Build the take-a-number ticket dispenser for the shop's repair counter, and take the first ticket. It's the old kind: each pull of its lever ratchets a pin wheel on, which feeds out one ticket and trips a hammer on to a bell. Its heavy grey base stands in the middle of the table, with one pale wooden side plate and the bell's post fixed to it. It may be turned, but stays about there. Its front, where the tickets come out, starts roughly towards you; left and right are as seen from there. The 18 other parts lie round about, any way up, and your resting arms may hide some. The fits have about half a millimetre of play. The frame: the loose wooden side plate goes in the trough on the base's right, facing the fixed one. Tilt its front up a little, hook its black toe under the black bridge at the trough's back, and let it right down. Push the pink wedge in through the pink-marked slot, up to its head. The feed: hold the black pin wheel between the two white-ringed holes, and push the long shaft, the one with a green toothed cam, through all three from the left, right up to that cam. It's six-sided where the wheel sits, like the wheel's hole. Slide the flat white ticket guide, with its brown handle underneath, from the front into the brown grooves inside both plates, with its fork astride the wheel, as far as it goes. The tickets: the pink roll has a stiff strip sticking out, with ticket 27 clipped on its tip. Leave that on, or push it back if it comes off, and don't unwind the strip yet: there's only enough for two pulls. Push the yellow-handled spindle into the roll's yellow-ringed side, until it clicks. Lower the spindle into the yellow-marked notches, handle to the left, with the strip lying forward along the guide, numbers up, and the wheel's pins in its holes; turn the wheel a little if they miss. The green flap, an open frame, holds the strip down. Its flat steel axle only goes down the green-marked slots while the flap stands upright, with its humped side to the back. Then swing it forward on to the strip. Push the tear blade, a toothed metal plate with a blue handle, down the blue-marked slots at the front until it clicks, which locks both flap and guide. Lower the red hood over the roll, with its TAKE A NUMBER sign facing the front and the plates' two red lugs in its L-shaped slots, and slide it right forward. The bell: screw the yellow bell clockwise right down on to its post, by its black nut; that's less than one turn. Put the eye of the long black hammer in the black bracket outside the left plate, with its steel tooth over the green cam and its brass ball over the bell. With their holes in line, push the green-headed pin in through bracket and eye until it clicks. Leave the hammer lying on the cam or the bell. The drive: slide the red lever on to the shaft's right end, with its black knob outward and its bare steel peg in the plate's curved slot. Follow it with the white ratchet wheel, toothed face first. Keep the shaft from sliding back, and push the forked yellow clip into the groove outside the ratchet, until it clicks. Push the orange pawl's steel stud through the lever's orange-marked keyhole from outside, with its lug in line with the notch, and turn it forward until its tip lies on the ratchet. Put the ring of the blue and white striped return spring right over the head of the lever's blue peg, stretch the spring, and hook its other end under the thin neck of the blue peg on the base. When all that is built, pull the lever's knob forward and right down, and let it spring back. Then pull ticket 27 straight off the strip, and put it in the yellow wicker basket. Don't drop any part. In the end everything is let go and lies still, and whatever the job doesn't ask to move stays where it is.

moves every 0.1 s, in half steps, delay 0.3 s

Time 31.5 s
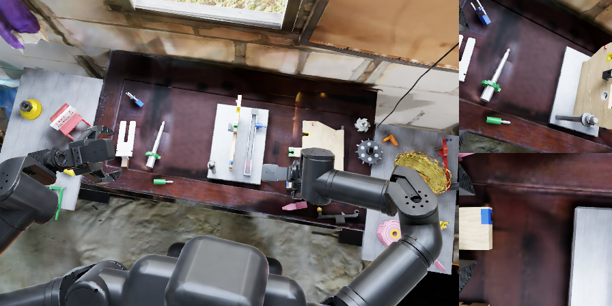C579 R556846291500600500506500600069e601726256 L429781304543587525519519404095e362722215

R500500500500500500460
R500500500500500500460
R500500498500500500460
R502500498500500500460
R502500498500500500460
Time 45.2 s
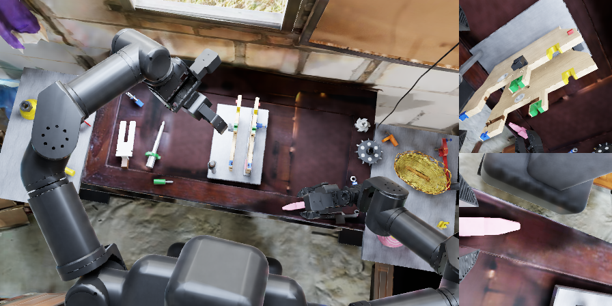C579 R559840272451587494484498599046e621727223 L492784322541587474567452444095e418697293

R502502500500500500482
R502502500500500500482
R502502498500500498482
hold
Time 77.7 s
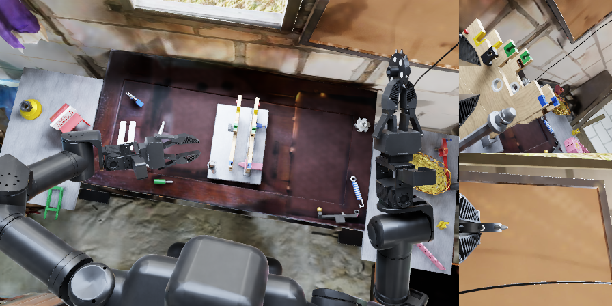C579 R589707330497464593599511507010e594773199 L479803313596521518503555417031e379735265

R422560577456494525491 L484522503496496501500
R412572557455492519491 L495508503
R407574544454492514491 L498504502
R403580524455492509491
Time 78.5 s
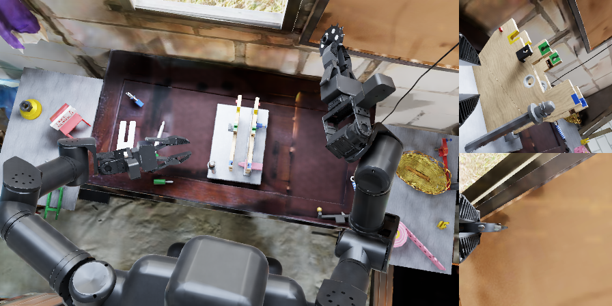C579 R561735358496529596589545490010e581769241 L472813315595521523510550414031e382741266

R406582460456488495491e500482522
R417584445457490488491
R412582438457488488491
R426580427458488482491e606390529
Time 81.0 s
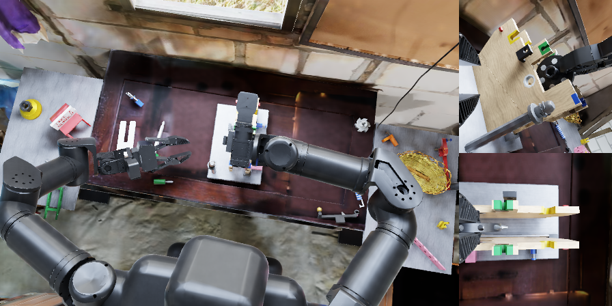C579 R512795315504596526599500486010e588727266 L472813314595521523510550414031e382741266

R503514504
R502524498
R500522498
R500518498e493482507
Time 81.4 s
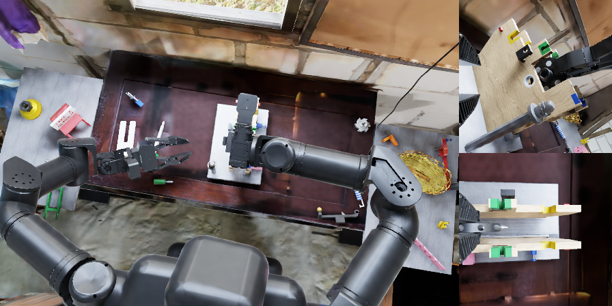C579 R512798315504596526599500486010e587724267 L472813314595521523510550414031e382741266

R498514498e491476508
R500508502
R500508500
R498510500
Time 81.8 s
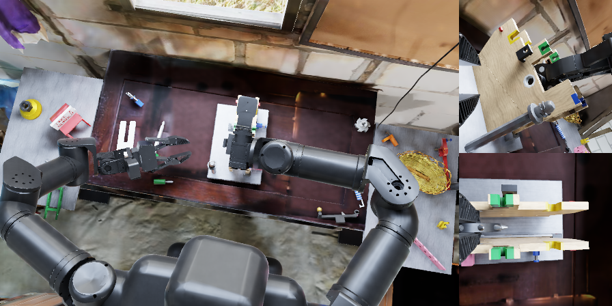C579 R512802314504596526599500485010e587723268 L472813314595521523510550414031e382741266

R498512500e493488506
R500510498e491484506
hold
hold
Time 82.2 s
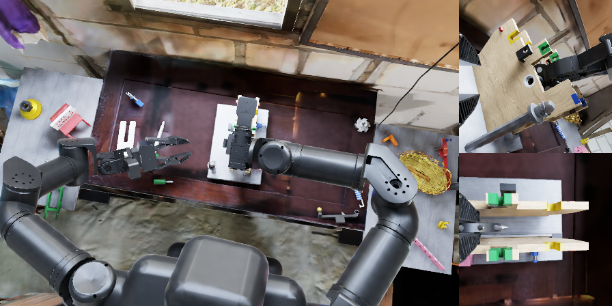C579 R512804314504596526599500486010e586721268 L472813314595521523510550414031e382741266

hold
hold
hold
hold
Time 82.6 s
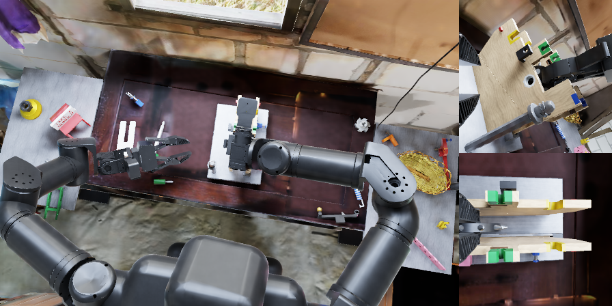C579 R512805314504596526599500486010e585720269 L472813314595521523510550414031e382741266

hold
L493502497494494499516
L485506495487488498516
L466516484471474498512
L453520481459462498500
L441526471448454496500
L439524470444448495500
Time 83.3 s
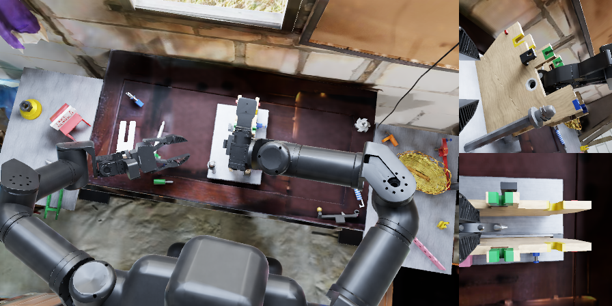C579 R512805314504596526599500486010e585720269 L470813315593522529517544412044e379740263

L438528466442448496500
L440522467442448496500
L441522469444448495500
L443518473446448495500
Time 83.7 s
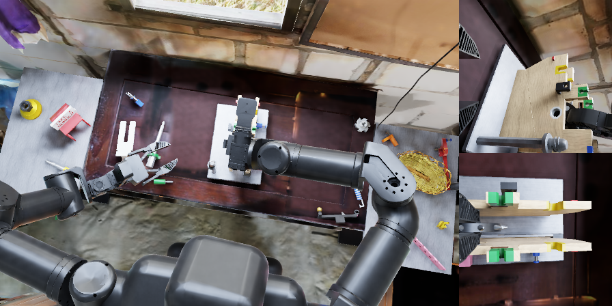C579 R512805314504596526599500486010e585720269 L458819311580535549549510413046e371733252

L446518476450452496500
L451512479454456495500
L458508486462462495500
L463506489467468499500
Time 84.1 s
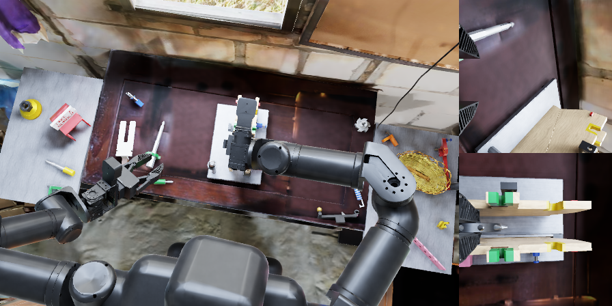C579 R512805314504596526599500486010e585720269 L444825305560555557577477441046e365726240

L472506493475474499500
L477502499481478498500
L485502497487486498500
L490498500494492501500
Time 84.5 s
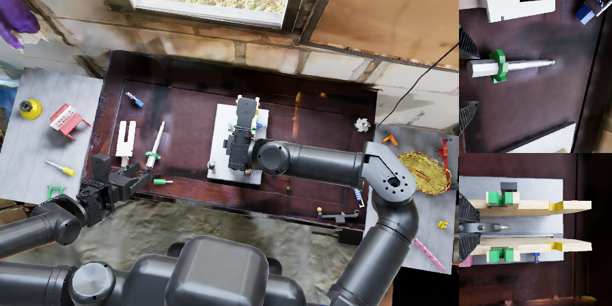C579 R512805314504596526599500486010e585720269 L436829301547570554588463472046e363721234

L494498501
L496498503
L498498502
L498498502
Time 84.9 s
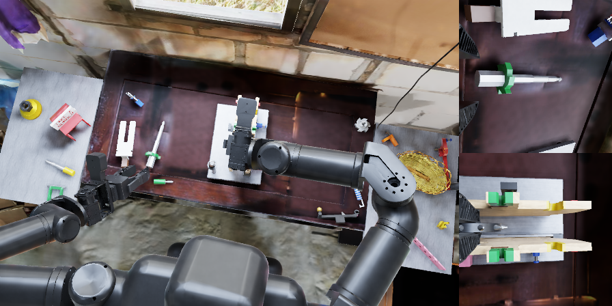C579 R512805314504596526599500486010e585720269 L433829300542574552590460483046e362720232

L498498502
L498498502
L498498502
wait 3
L506510509
L511520516
L517526521
L517530521
L516530519
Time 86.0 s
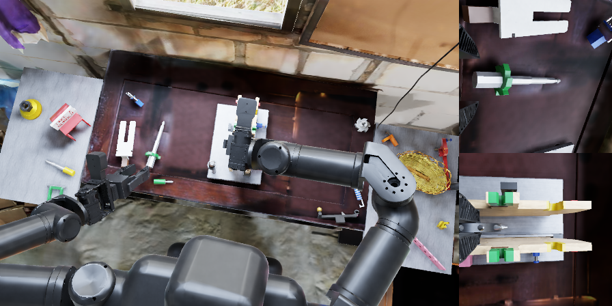C579 R512805314504596526599500486010e585720269 L433830302542574552590461484046e363721234

L513528514
L510524508
L507522507
L505516505
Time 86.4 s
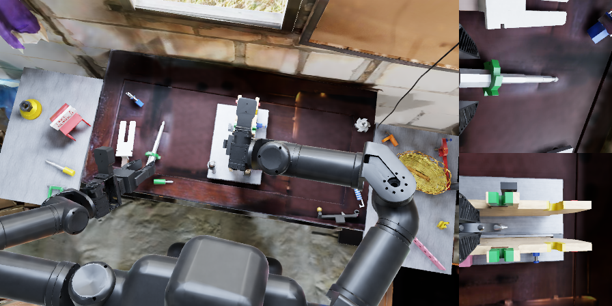C579 R512805314504596526599500486010e585720269 L437835306542574553590460483046e365725241

L504512501
L502506500
L501504496
L499504496
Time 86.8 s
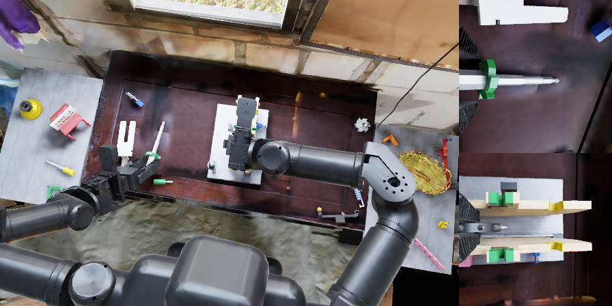C579 R512805314504596526599500486010e585720269 L438838308542574552590461483046e366728245

L499504496
L501504496
L501504496
L500502498
L502502498
hold
L500502498498500500460
L500502498498500500460
L502500500500500500463
L500500502500500500479
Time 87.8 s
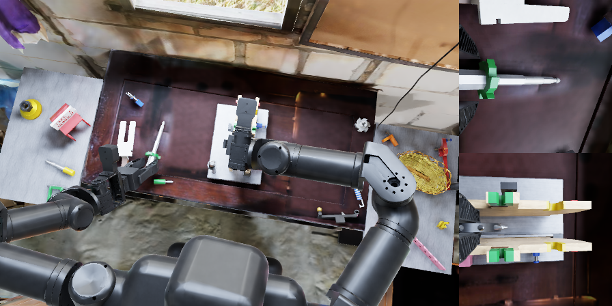C579 R512805314504596526599500486010e585720269 L438839308542575552590461484038e367728246

L502500502500502500479
L502500500500502500479
hold
hold
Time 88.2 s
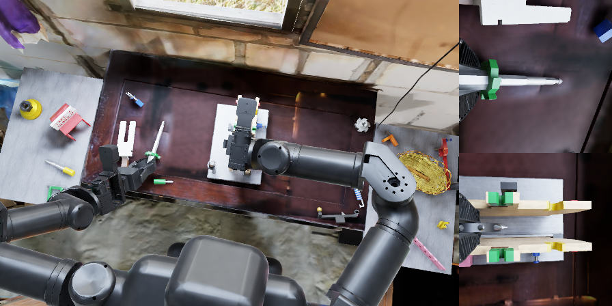C579 R512805314504596526599500486010e585720269 L438839308542575551591461484022e367728245

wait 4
L500490502
L500478502
L501456504
L501440504
L510436510509514502490
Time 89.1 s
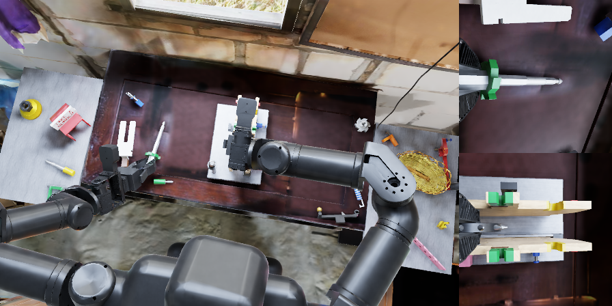C579 R512805314504596526599500486010e585720269 L438838308542575551590461483022e366727244

L520442516517530505490
L525456521524544507490
L527468523526552509490
L526474525527556511490
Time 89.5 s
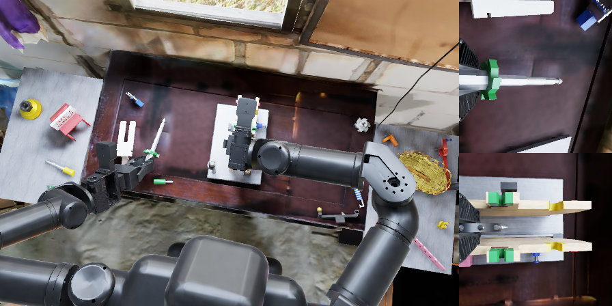C579 R512805314504596526599500486010e585720269 L439828308545574550589463475022e364723239

L526474527527556511490
L526474529526554509490
L528474527526554509490
L528474527527556511490
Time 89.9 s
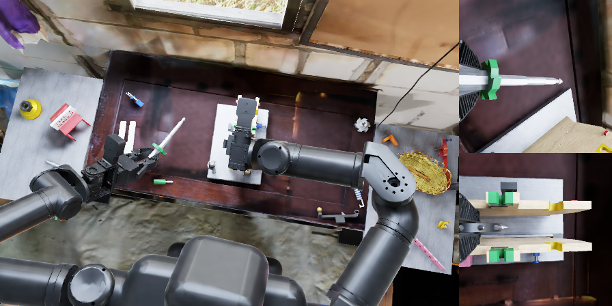C579 R512805314504596526599500486010e585720269 L445822311558569543574477437022e364722239

L528474527527554511490
L528474529528554508490
L530474525528556508490
L526476525524550509490
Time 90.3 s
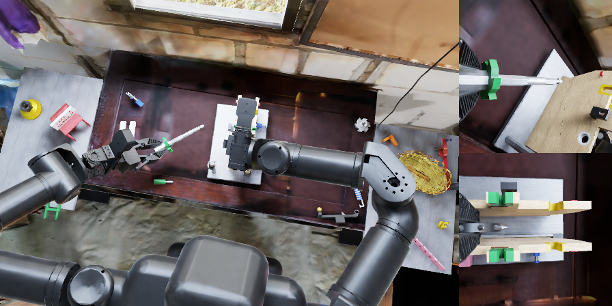C579 R512805314504596526599500486010e585720269 L451817315568567529543495410022e366723245

L525476523522546508490
L526480519520538506490
L526484517517530505490
L534490507509516502490
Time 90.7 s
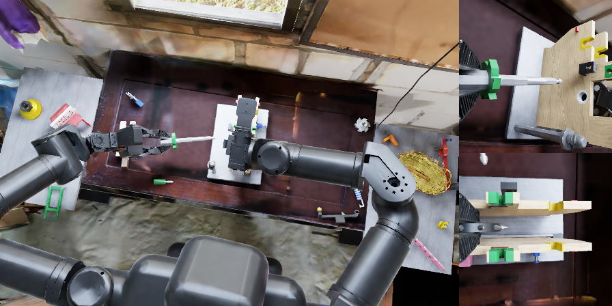C579 R512805314504596526599500486010e585720269 L456812319572568513505514401022e369724253

L541494502
L536496497
L528496496
L514498499
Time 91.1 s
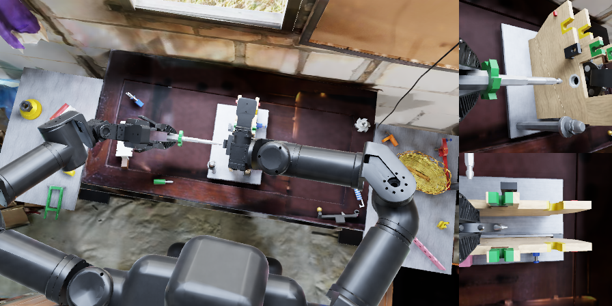C579 R512805314504596526599500486010e585720269 L462811321572569507488523403022e372724259

L508496500
L504496501
L504496501
L504496501
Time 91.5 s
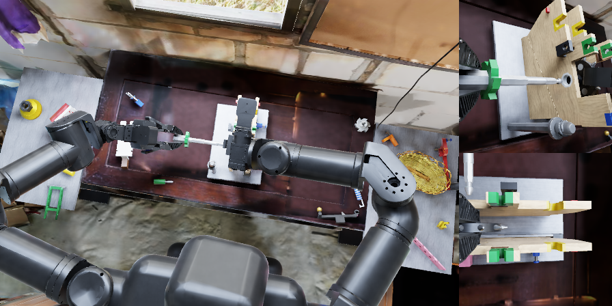C579 R512805314504596526599500486010e585720269 L465810320572569507487523403022e373724260

L504498501
L504498501
L502498502
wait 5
L506498501
L510498500
L510498498
L506498499
L512500498
L520500496
L524498495
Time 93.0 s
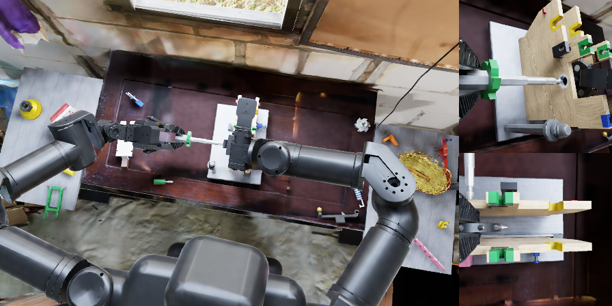C579 R512805314504596526599500486010e585720269 L467810321572569507487523403022e373724261

L520498496
L516500497
L514500497
L512500498
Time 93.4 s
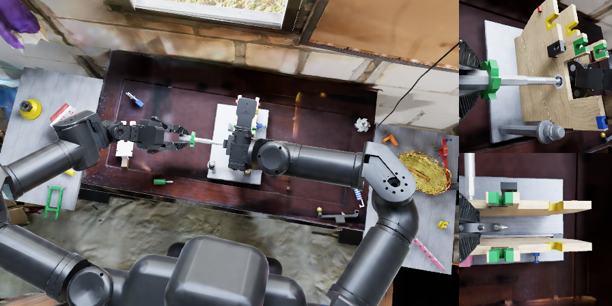C579 R512805314504596526599500486010e585720269 L470810320572569507488523403022e374725262

L510500498
L510500498
L512500498
L509498496
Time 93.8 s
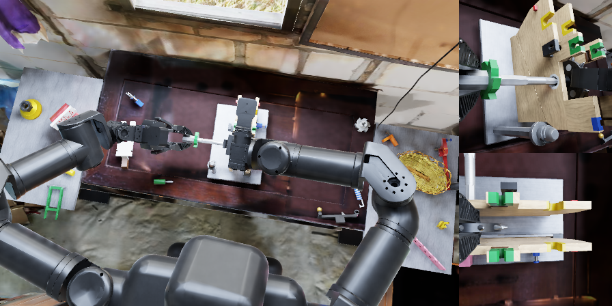C579 R512805314504596526599500486010e585720269 L472810320572569507488523403022e375725263

L504498497
hold
hold
hold
